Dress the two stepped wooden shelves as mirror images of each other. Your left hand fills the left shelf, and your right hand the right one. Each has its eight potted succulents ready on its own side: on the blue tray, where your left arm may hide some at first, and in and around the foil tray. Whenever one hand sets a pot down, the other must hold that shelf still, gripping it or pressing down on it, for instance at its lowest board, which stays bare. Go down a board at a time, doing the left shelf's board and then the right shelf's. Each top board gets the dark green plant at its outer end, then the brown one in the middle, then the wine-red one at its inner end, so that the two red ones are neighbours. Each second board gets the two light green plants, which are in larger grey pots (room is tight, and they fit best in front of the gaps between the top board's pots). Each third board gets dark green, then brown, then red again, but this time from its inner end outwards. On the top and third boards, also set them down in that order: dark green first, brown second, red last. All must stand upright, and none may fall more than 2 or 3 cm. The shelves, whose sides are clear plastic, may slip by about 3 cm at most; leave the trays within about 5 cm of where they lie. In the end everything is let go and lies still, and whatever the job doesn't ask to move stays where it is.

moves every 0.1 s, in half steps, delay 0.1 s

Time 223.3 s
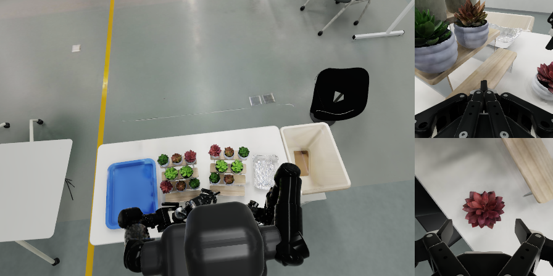C566 R541818283471594517448500414088e574708305 L513819311577542548448499585000e419755267

L496502501
L496504501
L496504501
R494516502 L496504501
R488532505500498503500 L496504501
R484548509 L496504501
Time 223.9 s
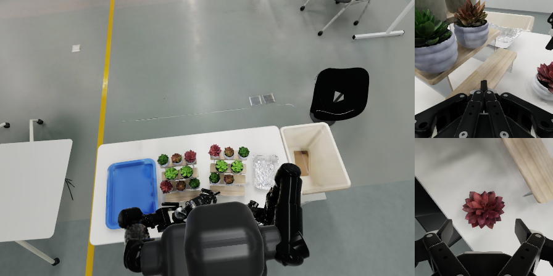C566 R541818284471594518448500414088e574708305 L513819311577542548448499585000e419755267

R479558510 L496502501
R481558508 L496502501
R481554508 L496504501
R484544506 L496504501
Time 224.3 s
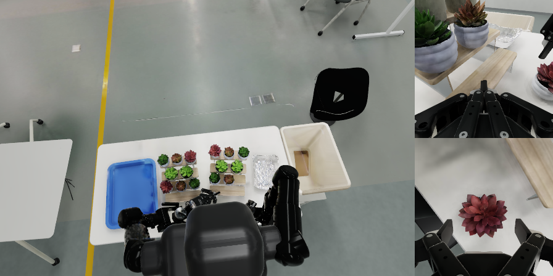C566 R539824285470594518449500414088e573713304 L513819311577542548448499585000e419755267

R485538505 L496504501
R489530502 L496504501
R491524502 L496504501
R493516501 L496504501
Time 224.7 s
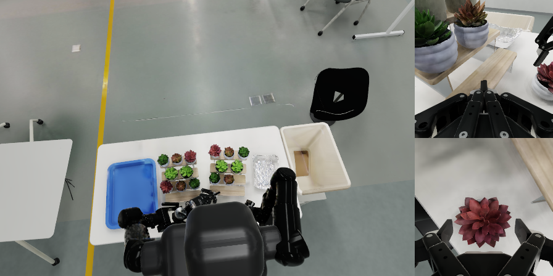C566 R538828286470594518449500414088e572716303 L513819311577542548448499585000e419755267

R494512500 L496502501
R494508500500500500469 L496502501
R496504498500500500469 L496504501
R496504498500500500480 L496504501
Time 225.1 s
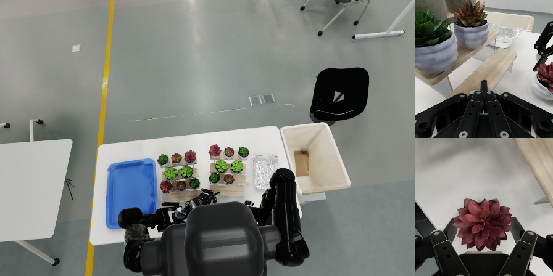C566 R538830286470594518449500414072e571717303 L513819311577542548448499585000e419755267

R499502498500500500492 L496504501
R499502498500500500491 L496504501
R499502498499500498491 L496504501
R500486497 L496502501
R500472497e511478507 L496504501
R505450506499502498490e515456511 L496504501
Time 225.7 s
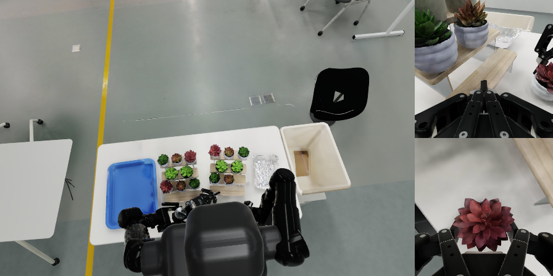C566 R537830286470594518449500414066e571717303 L513819311577542548448499585000e419755267

R507428520500506500490 L496504501
R518412548501516502490 L496504501
R525402569501526502490 L496502501
R535396593501538502490 L496502501
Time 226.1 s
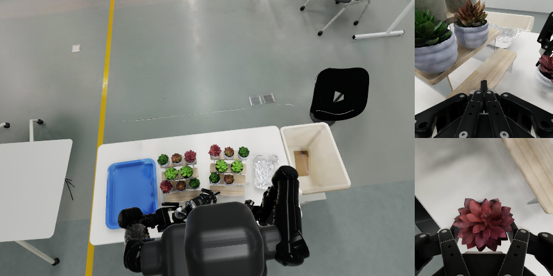C566 R539822288471594518445499416066e575709304 L513819311577542548448499585000e419755267

R540390611501544502490 L496502501
R546390627501550502490e553360489 L496504501
R546390637501554502490e551360480 L496504501
R534412610500544503490 L496504501
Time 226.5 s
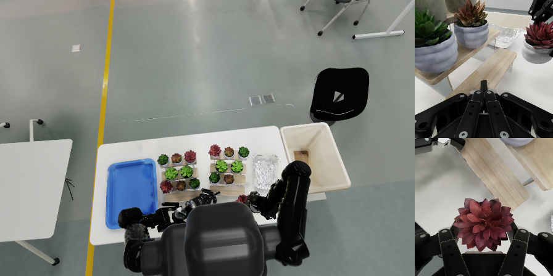C566 R544811301476594523432500427066e580696304 L513819311577542548448499585000e419755267

R528426600500540503490 L496504501
R519438587500534503490 L496504501
R516448581500530503490 L496504501
R513456571501526502490 L496502501
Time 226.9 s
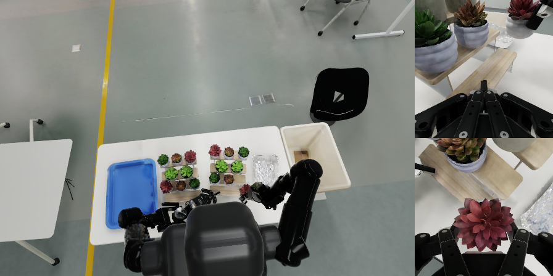C566 R548804311479594526422500437066e584687303 L513819311577542548448499585000e419755267

R507468563501522502490 L496502501
R502480554501518502490 L496504501
R496488548501514502490 L496504501
R494492539501510502490 L496504501
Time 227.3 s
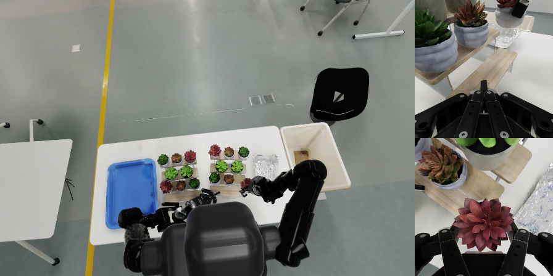C566 R549801318481594528417500444066e585684302 L513819311577542548448499585000e419755267

R492496531501506502490 L496504501
R490500525 L496504501
R489504520 L496502501
R487506516 L496502501
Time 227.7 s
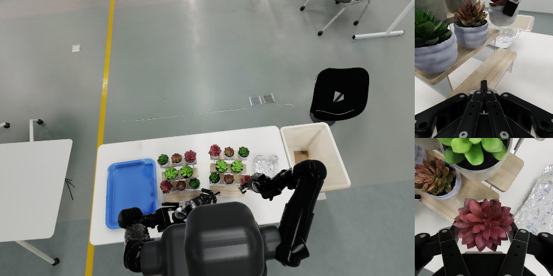C566 R548801321482594529415500447066e584684302 L513819311577542548448499585000e419755267

R488510510 L496502501
R491508508 L496504501
R492506507 L496504501
R495502504 L496504501
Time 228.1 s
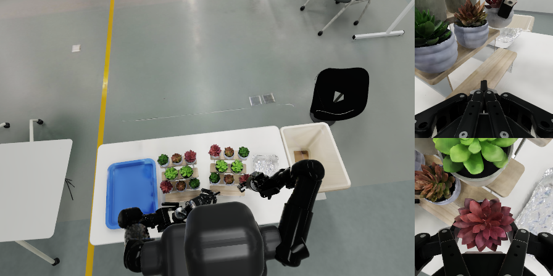C566 R547802323482594529415500447066e583685302 L513819311577542548448499585000e419755267

R496500501 L496504501
L496504501
L496502501
L496502501
L496504501
L496504501
R492504507 L496504501
R486508512 L496504501
R483512514 L496504501
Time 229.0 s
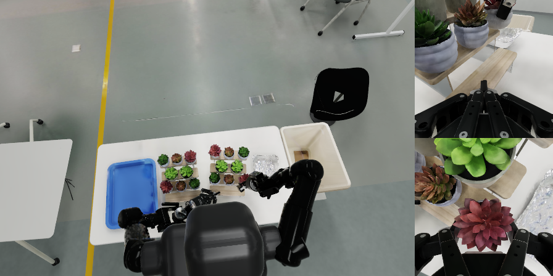C566 R546802323481594529415500447066e582685303 L513819311577542548448499585000e419755267

R485514513 L496502501
R488512510 L496502501
R492510507 L496504501
R497508505 L496504501
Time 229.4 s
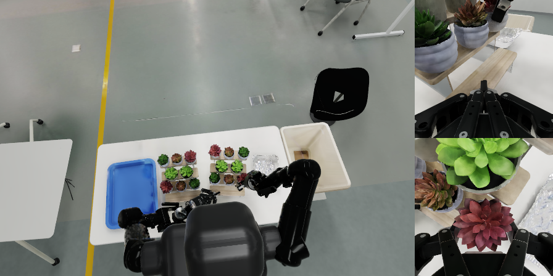C566 R544803325481594529415500447066e581686303 L513819311577542548448499585000e419755267

R498506504 L496504501
R500504503500502500514 L496504501
R500504500500502500509 L496502501
R500502500500502500506 L496502501
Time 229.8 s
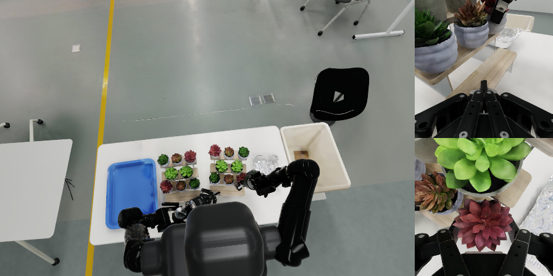C566 R544804325481594529415499447075e581687304 L513819311577542548448499585000e419755267

L496504501
L496504501
L496504501
R505484496 L496504501
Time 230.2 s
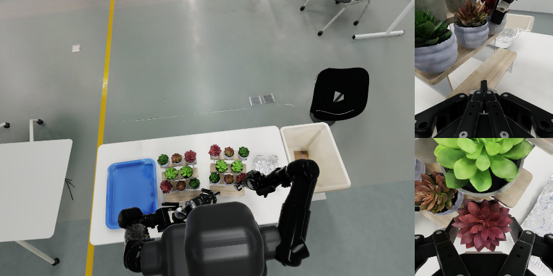C566 R544804325481594529415499448075e581687304 L513819311577542548448499585000e419755267

R508470491 L496504501
R511452482 L496502501
R517438480503498500500 L496502501
R526440469508496503514 L493488498
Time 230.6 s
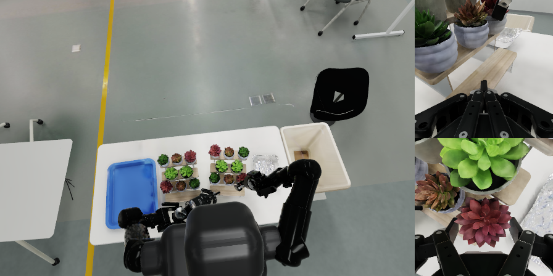C566 R544802324481594529415499448075e582685303 L513819311577542548448499585000e418755267

R533446461515492508514 L488472495
R545472451526488518509 L475452487
R553494442536484524500 L466432482498498501500
R557518435542482530500 L448428470498494501500
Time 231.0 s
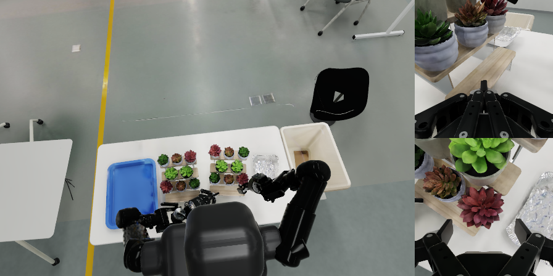C566 R548796321478591534416500446088e587682300 L512818310577543547448500585000e416754267

R560534425543480534500 L432430458498492504500e415458465
R543530434533484530500e584590454 L439446463500492503500
R536526440525486526500e582578448 L427454457498488504500
R534520450520490520500 L418460457497484505500
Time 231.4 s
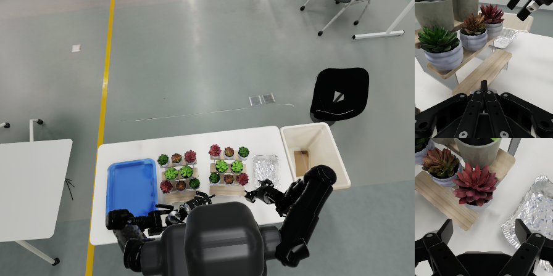C566 R555800314465581547420501439088e596691296 L504811305575545549446500584000e406749264

R534518457517490517500 L404462453495482507500
R526514469513492512500e559538446 L419470461495484507500
R520510477508494509500e554526449 L411474461494482508540
R515506484505496506500 L403476464492480509540e438454434
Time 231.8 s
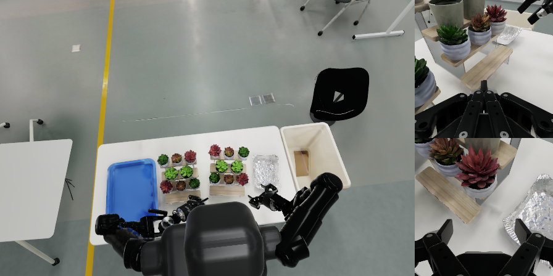C566 R558802311459576551422500437088e603696292 L496808300571548552441500581005e399746259

R511504488 L392478463492476509540e436448426
R508502491 L408480473494480508540
R505502493e534506460 L402480478492478509540
R502500496e534504460 L397482481491476511533
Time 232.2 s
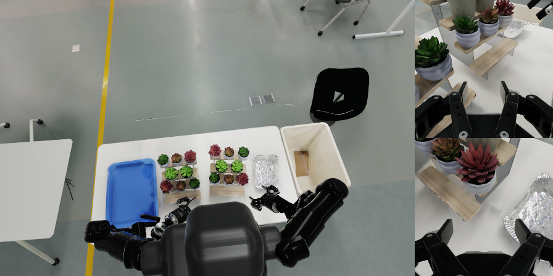C566 R560802310457574552423499436088e607698287 L485806296565552555435500576063e393741252

L385482483489474512517e452436435
L402486487491478511506e462446440
L397486491491476511500
Re519504473 L393488492489474512500
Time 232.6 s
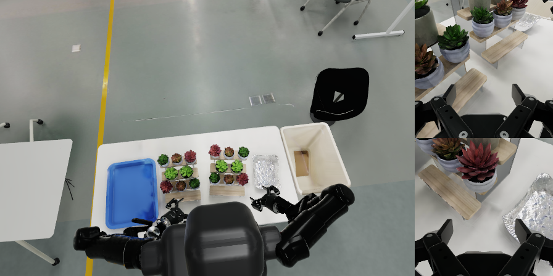C566 R560802309457574552423500436088e611699282 L472805294557558559428500570088e387734245

Re519506473 L384488494486472512500
R497500500 L402488497489476509500
L395488500488476510500
L392488503488474510500
